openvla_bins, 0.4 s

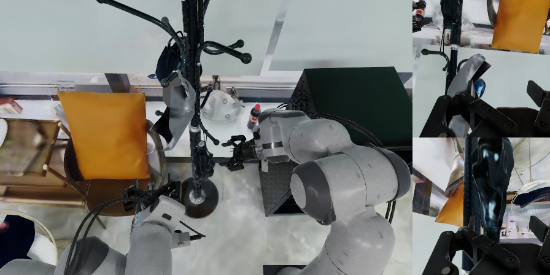R 61 72 1141, -83 17 53, -14 86 -49, 87. L -149 114 774, -14 -47 87, -99 13 -9, 88. Camera 1924, 2 -48 -88

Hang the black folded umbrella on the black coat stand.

done
